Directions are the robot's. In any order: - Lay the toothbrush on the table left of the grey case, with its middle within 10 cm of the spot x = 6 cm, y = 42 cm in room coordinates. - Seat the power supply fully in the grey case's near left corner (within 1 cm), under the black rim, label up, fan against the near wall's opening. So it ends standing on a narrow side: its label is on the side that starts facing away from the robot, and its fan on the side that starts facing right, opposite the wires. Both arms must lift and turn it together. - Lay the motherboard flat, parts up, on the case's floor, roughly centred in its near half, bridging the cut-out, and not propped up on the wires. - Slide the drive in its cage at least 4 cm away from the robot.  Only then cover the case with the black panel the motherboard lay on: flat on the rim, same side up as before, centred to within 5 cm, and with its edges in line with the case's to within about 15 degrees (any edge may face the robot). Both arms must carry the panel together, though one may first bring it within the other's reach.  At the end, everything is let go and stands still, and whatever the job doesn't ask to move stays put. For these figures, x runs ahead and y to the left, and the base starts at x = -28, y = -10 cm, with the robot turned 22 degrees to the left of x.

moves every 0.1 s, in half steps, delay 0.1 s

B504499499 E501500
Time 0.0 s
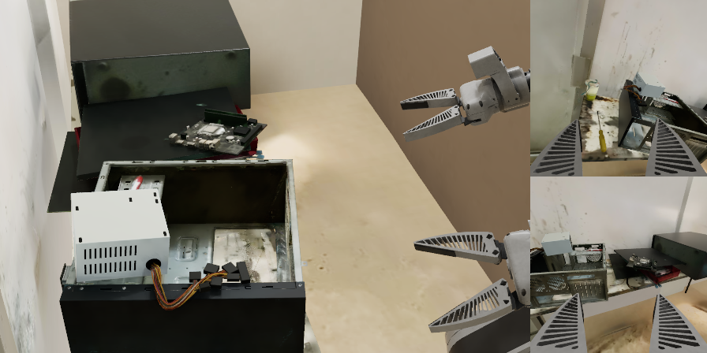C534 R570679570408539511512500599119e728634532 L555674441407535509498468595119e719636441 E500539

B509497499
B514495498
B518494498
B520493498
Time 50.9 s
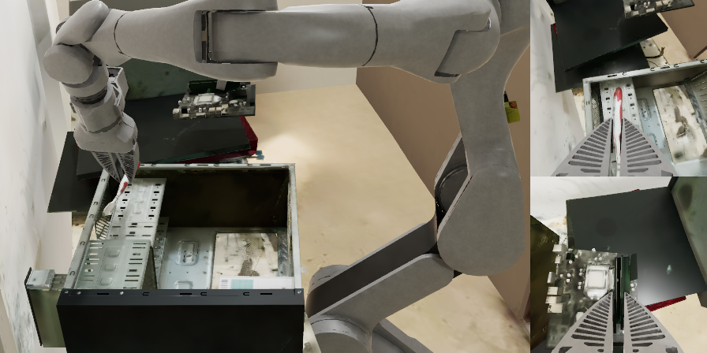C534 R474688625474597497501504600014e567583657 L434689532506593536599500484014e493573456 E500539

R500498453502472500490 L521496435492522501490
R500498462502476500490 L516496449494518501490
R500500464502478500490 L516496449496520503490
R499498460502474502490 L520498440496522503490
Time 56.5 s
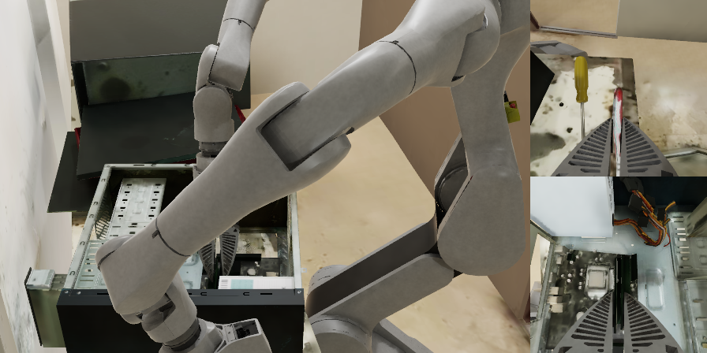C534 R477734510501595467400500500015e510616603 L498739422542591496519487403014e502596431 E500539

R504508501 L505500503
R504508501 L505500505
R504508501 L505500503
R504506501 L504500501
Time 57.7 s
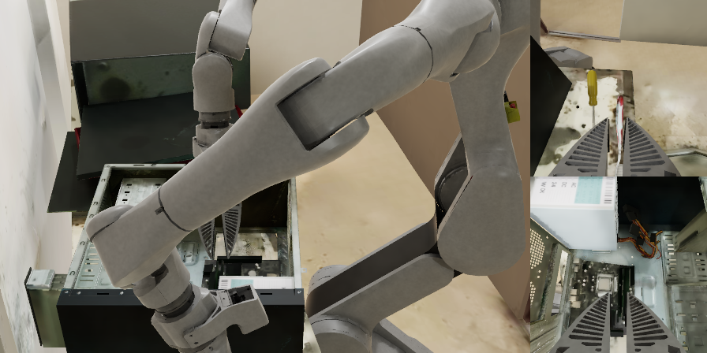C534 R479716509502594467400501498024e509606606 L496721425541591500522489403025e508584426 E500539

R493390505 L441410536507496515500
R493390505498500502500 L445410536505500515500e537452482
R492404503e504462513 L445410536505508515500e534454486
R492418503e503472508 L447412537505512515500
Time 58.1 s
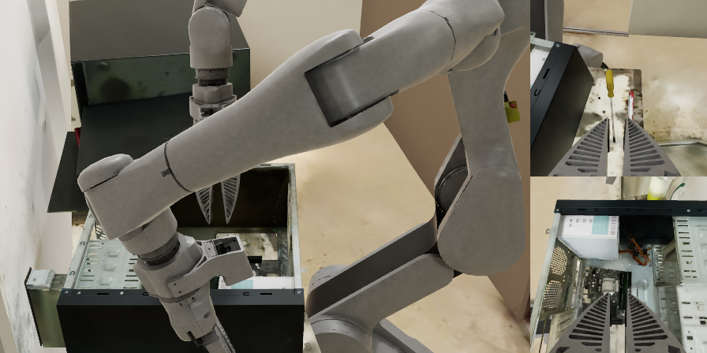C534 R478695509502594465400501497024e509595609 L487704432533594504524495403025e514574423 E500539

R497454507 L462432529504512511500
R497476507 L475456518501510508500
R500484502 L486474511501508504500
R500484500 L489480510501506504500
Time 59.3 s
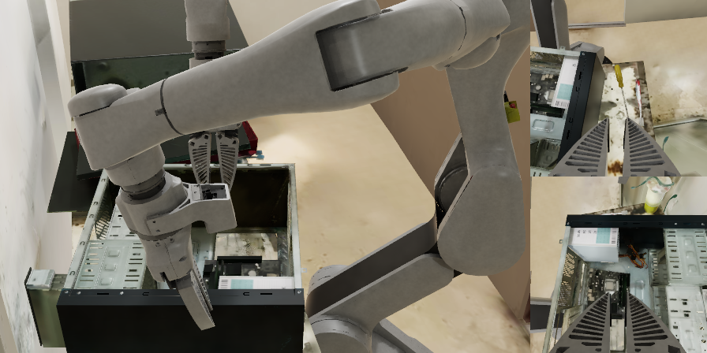C534 R478686510503594466400502497024e510591610 L478688439525597503513500401025e517565424 E500539

L496496501
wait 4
B497496506
B495491511
B493487516
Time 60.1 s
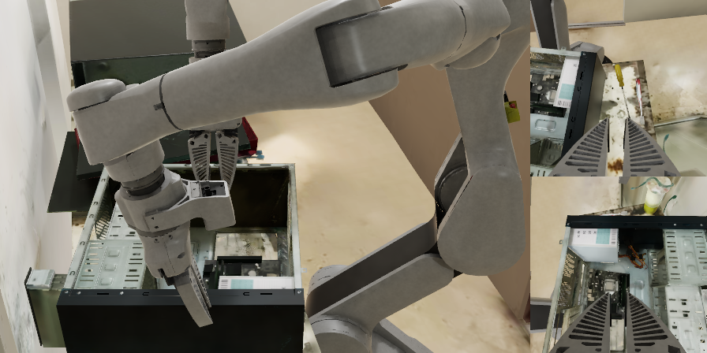C534 R478685509502594465400502497024e510591610 L478687440524597503512500401025e518564424 E500539

B490484518
B489482520
B488481520
B488481520
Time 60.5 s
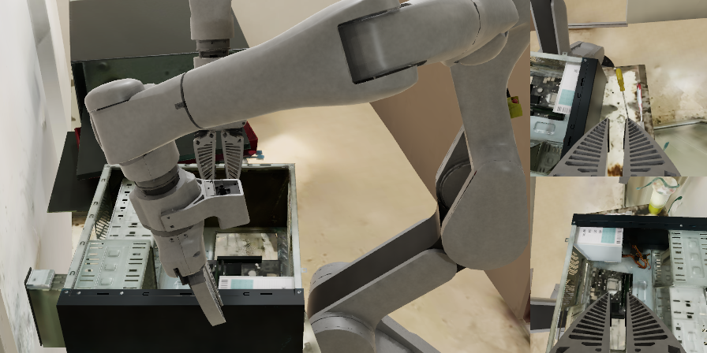C534 R481685510504594466400502494024e509591611 L483687440524597504515500401025e523564426 E500539

B488481520
B488481519
B488481519
B488481520
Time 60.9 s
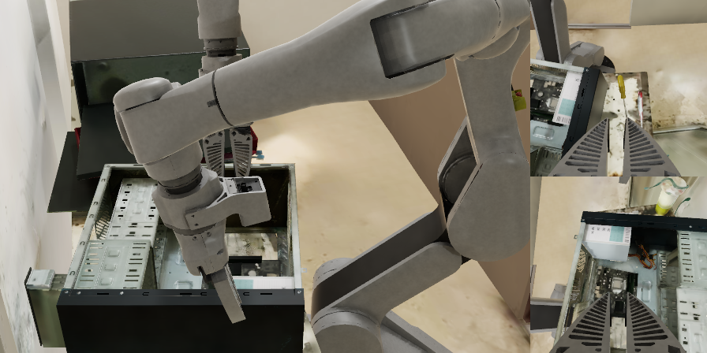C534 R485685511505594466401502490024e509591614 L490687442524597505519500402025e531564429 E500539

B487481520
B487481520
B487481520
B487481520
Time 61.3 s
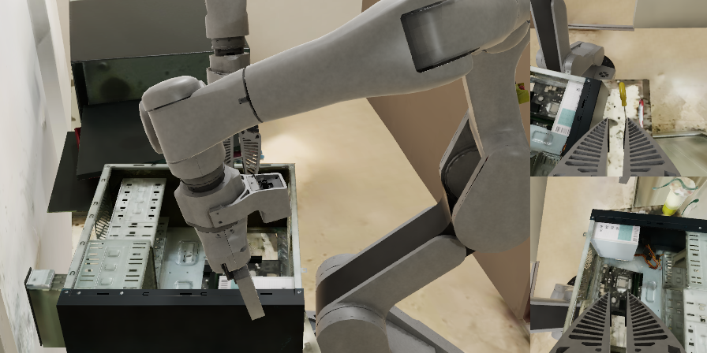C534 R489685512506594466401502486024e509591616 L496687443524597506523500403025e537564432 E500539

B488481520
B488481520
B488481519
B488481519
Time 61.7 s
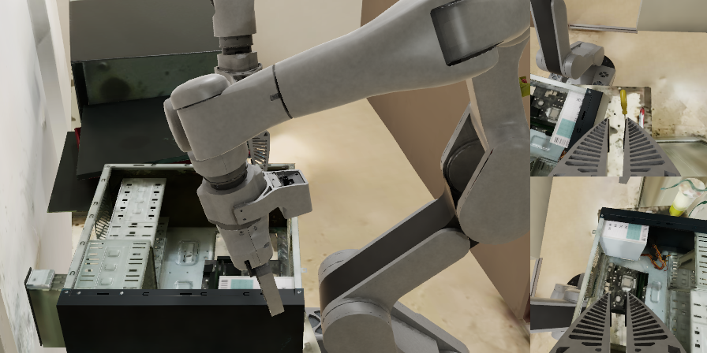C534 R494685514508594466402502482024e510591618 L504687445524597507527500404025e545564436 E500539

B487481519
B487481520
B487481520
B488481520
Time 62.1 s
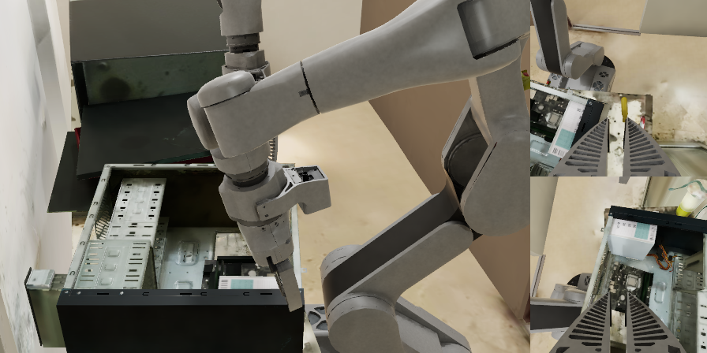C534 R497685516509594467402502479024e510591620 L510687447523597508530500405025e551564439 E500539

B488481520
B488481520
B488482520
B487482520
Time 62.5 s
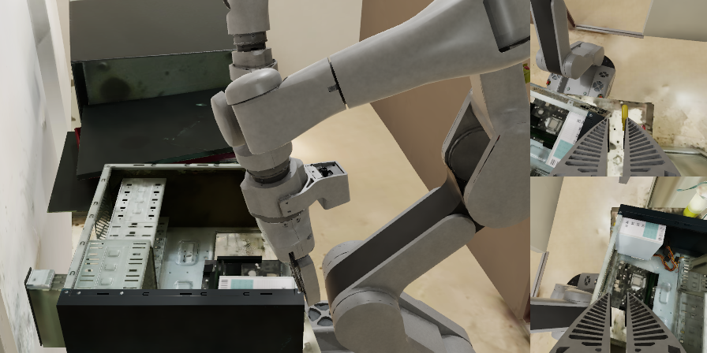C534 R502685518510594467403502474024e509591623 L517687450523597509535500406025e559564444 E500539

B487482520
B487482519
B487481520
B487481519
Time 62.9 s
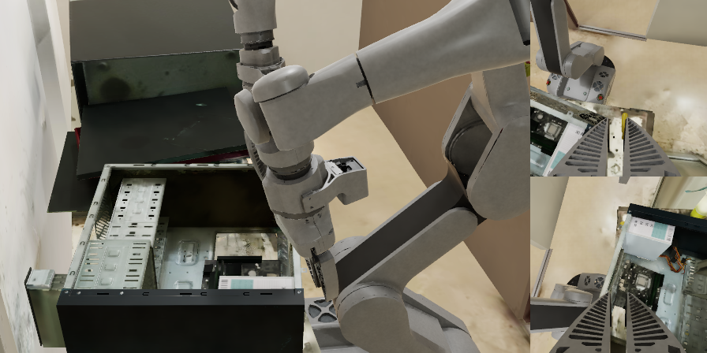C534 R505685520512594467404502470024e509591625 L524687453523597510538500408025e566564448 E500539

B487481520
B488481520
B488481520
B488482520
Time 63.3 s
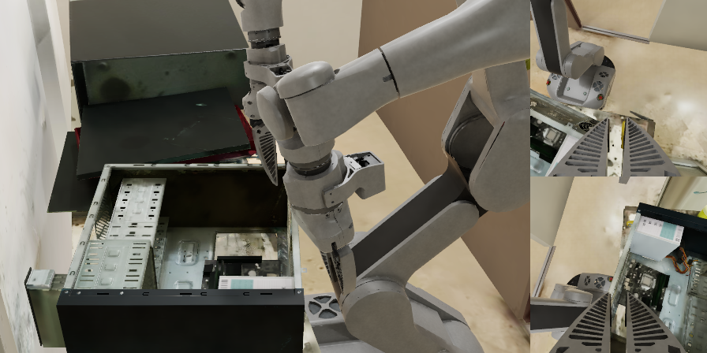C534 R509685522513594468406502467024e509591628 L530687456522597510542500409025e573564453 E500539

B487482520
B487482520
B487482519
B487481520
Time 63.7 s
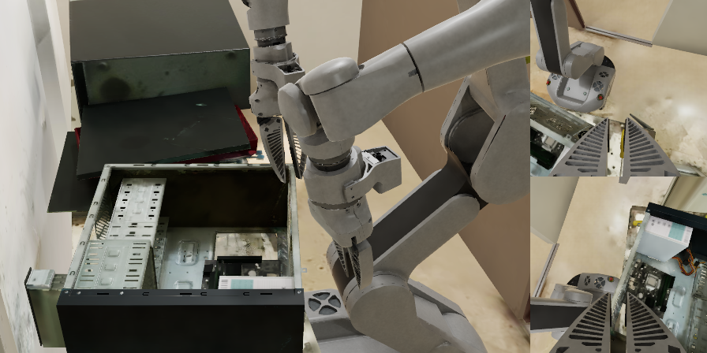C534 R513685525514594468407502463024e508591630 L537687459522597511546500411025e579564458 E500539

B487481519
B487481520
B487482520
B487482520
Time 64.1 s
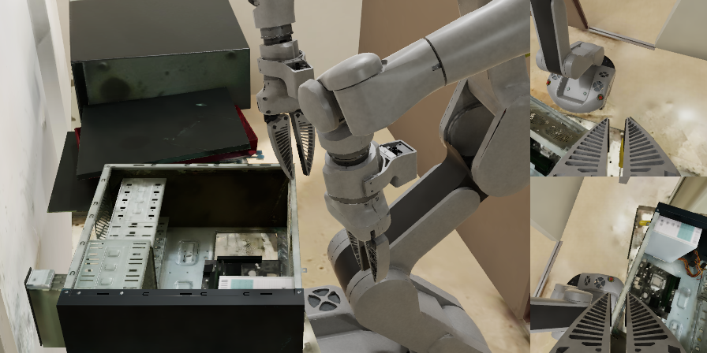C534 R517685527515594469409502459024e508591632 L543687462521597512549500413025e585564463 E500539

B488482520
B488482519
B488482519
B487482520
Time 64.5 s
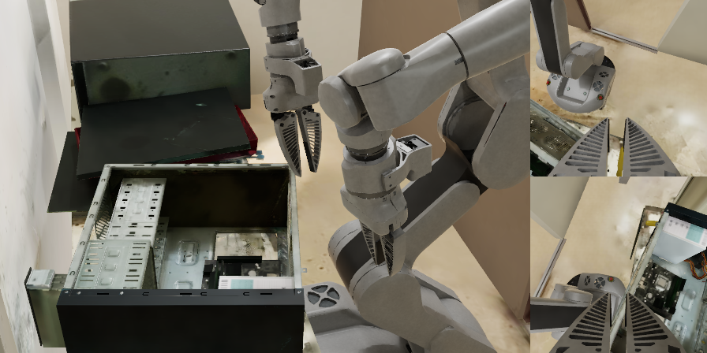C534 R520685530517594470410502456024e507591634 L549687466521597513552500415025e591564469 E500539

B487482520
B487482520
B487482520
B487482520
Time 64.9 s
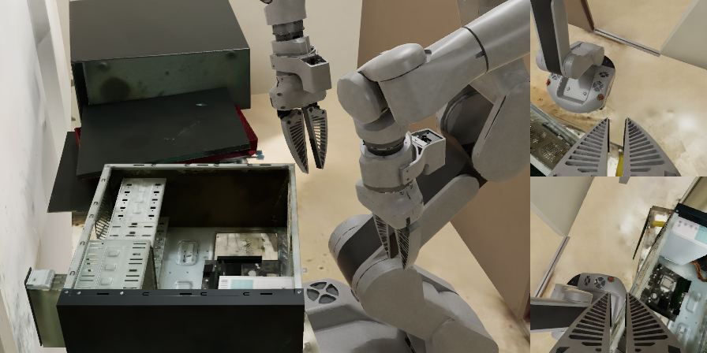C534 R523685532518594470412502453024e506591636 L554687470520597514555500417025e596564474 E500539

B487482520
B487482520
B487482519
B487482519
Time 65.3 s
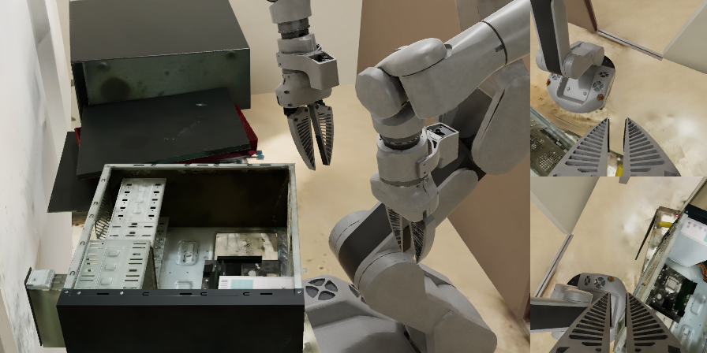C534 R527685535519594471414502449024e506591638 L560687474520597514559500419025e602564480 E500539

B487482520
B487482520
B487482520
B490486514
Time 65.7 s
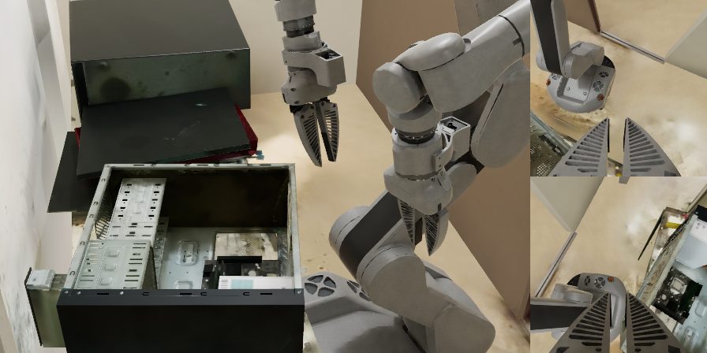C534 R530685539520594472416502445024e505591641 L566687479519597515562500422025e608564486 E500539

B492490508
B495494504
hold
hold
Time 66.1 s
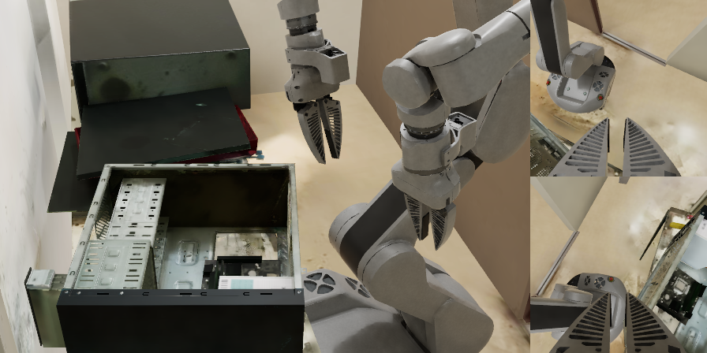C534 R532685541521594472417502444024e504591643 L569687482519597516564500423025e611564490 E500539

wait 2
R498502504496498500500 L499504506502498501500
R499504508493498501500 L496506514504496500500
R497512518483498504500 L488512532510494498500
R499518528476496505500 L484518543512490497500
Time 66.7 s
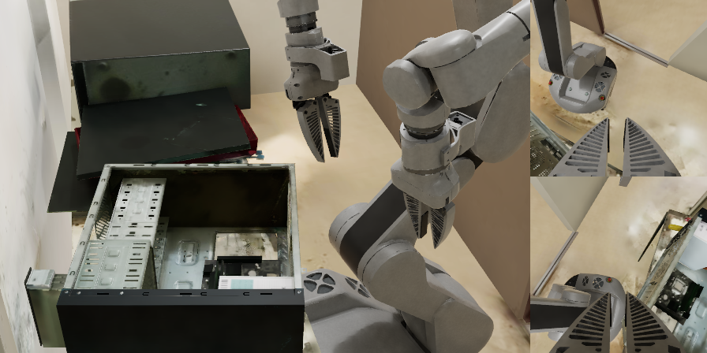C534 R531685542519593468418498443024e503592648 L568687484518597518565502424025e610565490 E500539

R500522541474496504500 L480526552515490496500
R499524548473498506500 L477530560517488496500
R501520538479500504500 L487526546512492497500
R508518538479500504500 L485526546512492498500
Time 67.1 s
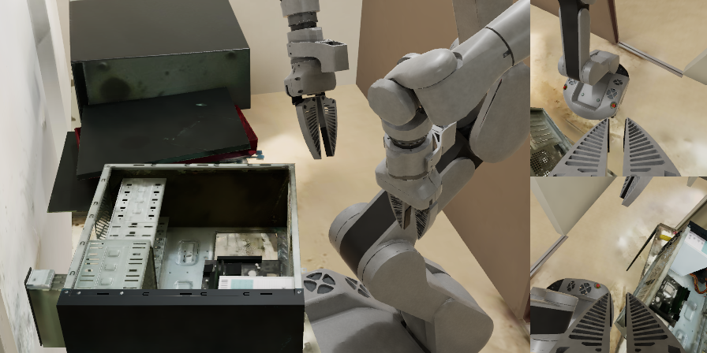C534 R530688549515587452420482442024e502598668 L564691495519594530570509429025e603568491 E500539

R508518543475500507500 L476528557516490498500
R511516540481500505500 L481526550514490497500
R508514532480502507500e539544586 L485528550514492497500e491534492
R507516529478502510500e548550590 L477528558515490500500e493538491
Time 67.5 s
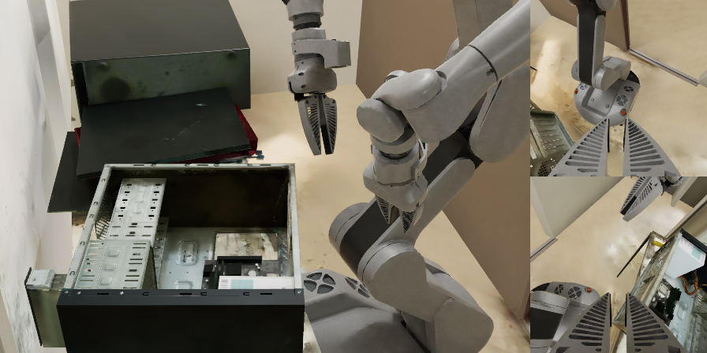C534 R530690555510579439423468445024e507604687 L559695505517590540573516434025e598572491 E500539

R513520530482504506500 L492532549512490497500
R512516523483504508500 L486530553513492499500
R512514518481504514500 L478528562517490501500
R514514517485502511500 L484526552515492500500
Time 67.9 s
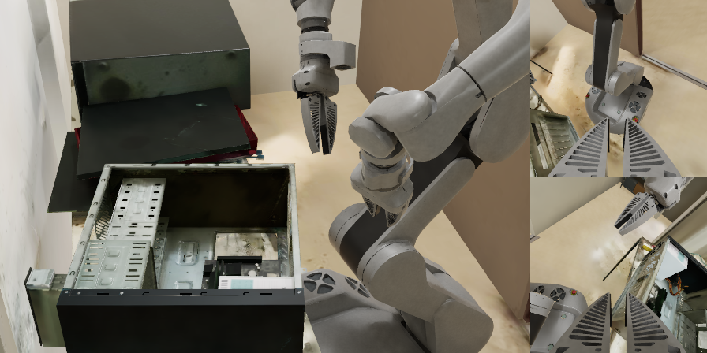C534 R530693560501570429426453452024e516612701 L554700516513586549577522440025e596578490 E500539

R515512515487502514500 L483528549515492500500
R512510512487504520500 L477530558519492502500e492548494
R513514514491504516500 L486528553516494503500e499546493
R512516514489502515500 L498534551517492501500
